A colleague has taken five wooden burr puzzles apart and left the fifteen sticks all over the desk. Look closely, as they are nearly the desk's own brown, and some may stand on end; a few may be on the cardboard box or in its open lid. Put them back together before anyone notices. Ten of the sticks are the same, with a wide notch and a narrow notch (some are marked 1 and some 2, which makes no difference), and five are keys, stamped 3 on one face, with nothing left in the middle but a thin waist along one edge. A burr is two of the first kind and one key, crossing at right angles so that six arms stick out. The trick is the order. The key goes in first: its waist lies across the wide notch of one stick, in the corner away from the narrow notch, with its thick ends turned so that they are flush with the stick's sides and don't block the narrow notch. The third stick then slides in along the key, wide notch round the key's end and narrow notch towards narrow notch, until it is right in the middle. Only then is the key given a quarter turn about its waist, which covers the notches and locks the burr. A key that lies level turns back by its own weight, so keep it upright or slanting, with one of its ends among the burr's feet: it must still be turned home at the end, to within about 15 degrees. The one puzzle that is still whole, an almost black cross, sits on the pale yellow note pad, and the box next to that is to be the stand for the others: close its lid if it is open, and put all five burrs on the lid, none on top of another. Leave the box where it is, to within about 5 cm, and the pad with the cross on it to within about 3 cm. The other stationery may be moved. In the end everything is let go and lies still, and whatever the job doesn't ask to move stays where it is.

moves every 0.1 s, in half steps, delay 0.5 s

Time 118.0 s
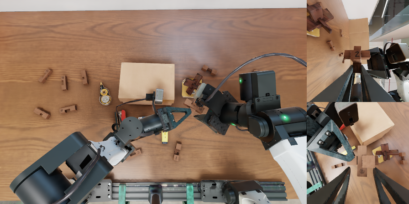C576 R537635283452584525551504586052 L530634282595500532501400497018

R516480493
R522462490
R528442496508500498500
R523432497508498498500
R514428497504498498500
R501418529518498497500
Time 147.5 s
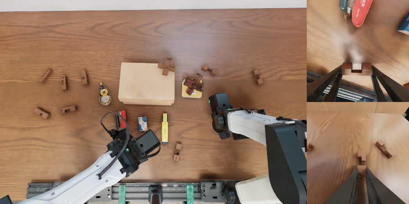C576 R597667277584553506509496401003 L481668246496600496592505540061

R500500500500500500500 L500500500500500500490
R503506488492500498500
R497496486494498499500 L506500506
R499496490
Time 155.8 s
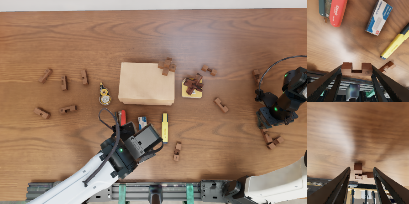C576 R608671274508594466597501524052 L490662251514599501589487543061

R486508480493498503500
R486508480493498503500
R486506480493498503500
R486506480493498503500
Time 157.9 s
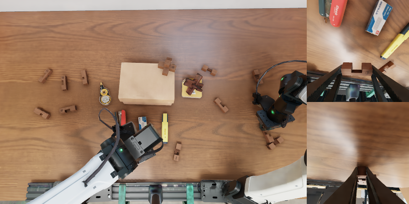C576 R607673272508593465597501525018 L490662251514599501589487543061

R517428529514506485490
R531430549525512473490
R534440556530516466490
R537448555530518462490
R537454559534520460490
R536456557534520460490
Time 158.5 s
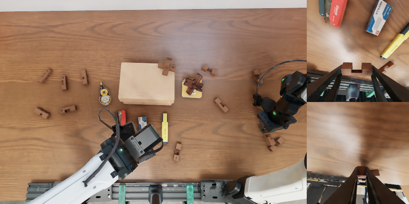C576 R606667271507593463597502524018 L490662251514599501589487543061

R532458552535522461490
R528462543534524462490
R525466536532526466490
R523468532533526468490
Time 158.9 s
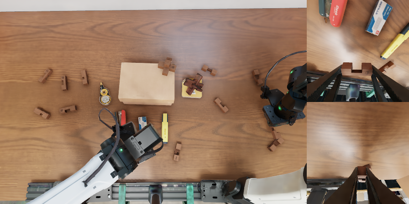C576 R610662278519595476597485517018 L490662251514599501589487543061

R522468534536526468490
R520468533537526469490
R518468532538528472490
R517470529539528474490
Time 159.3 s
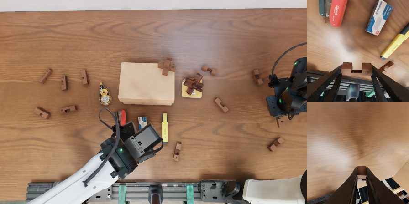C576 R614658287535594493594465503018 L490662251514599501589487543061

R514470527542528476490
R512470526542528476490
R510472522543528479490
R511474521545528480490
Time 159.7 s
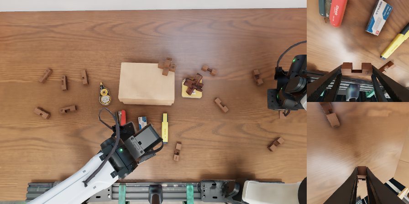C576 R617655295548588507587454485018 L490662251514599501589487543061

R509476517544528482490
R506474513544528485490
R504476509546528486490
R503474507548528487490
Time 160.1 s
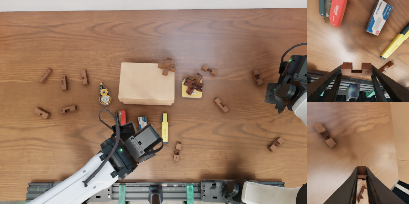C576 R618653301558578521579451465018 L490662251514599501589487543061

R502478501547526488490
R501478498547526491490
R500480493548524494490
R498478492548524494490
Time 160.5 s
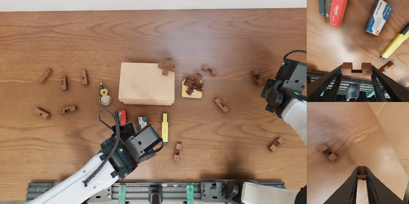C576 R618651305567567533571456445018 L490662251514599501589487543061

R496482488550524495490
R493484484549524497490
R493492477545522499490
R493498473544520501490
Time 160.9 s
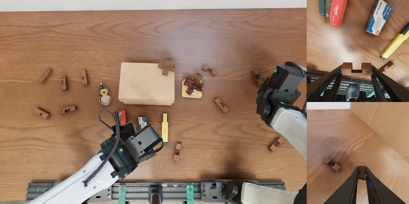C576 R618650307573554542563469429018 L490662251514599501589487543061

R493526465525516501490
R490552462505512503490
R490562462492510505490
R496540476496508502490
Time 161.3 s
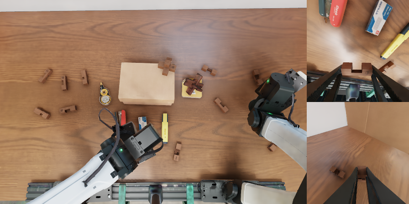C576 R616647307578539549557490418018 L490662251514599501589487543061

R500530488502508501490
R501530494502506501490
R501534491
R502530492
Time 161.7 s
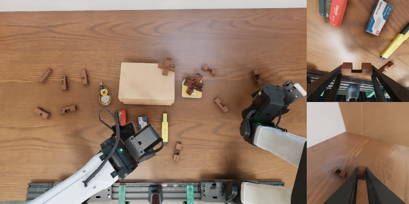C576 R614652302579536549553497415018 L490662251514599501589487543061

R501526494
R501524494
R501520494
R502520497
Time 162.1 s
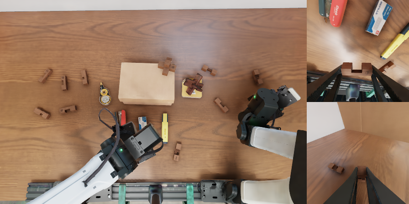C576 R614656301580536548553498415018 L490662251514599501589487543061

R502520497
R503520495
R501512494
R501510494
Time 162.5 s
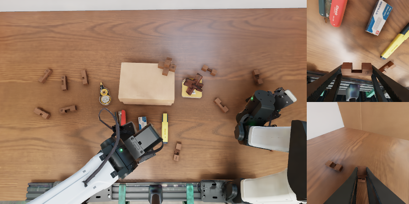C576 R614659300580536548553498415018 L490662251514599501589487543061

R501510494
R501510494
R501510494
R501510494
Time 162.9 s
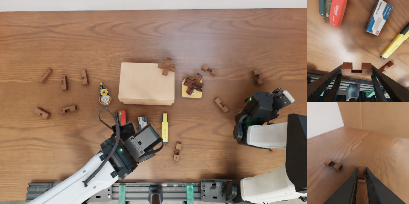C576 R614661301580536549553498415018 L490662251514599501589487543061

R500508496
R500508496
R499508497
R499508497
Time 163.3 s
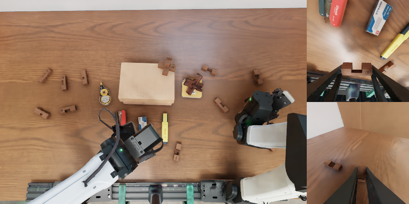C576 R614661301580535548552499414018 L490662251514599501589487543061

R501508498
R500506500
R500506500
R500506500
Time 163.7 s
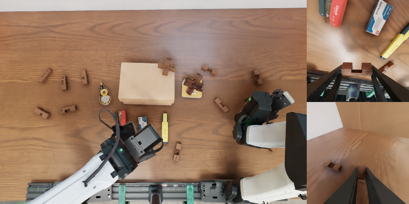C576 R614661300581535547550500414018 L490662251514599501589487543061

R500504500
R500506500
R500504500
R500506500
R500506500
R500506500
R500502500498500499490
R500500500
R500500500500500500536
R500500500500500500536
R501496503503500499526
R501482505508500498500
R503480507508500498500
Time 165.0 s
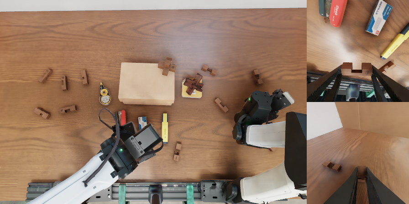C576 R614661300581535547550500413018 L490662251514599501589487543061

R503480507508500498500
R501482505505500499500
R491480499
R479476492
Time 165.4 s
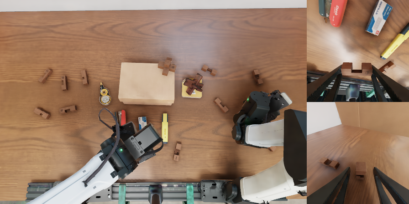C576 R614664299581537545550497413052 L490662251514599501589487543061

R465474481
R457476474
R460478474497502498500
R465482477489502498500
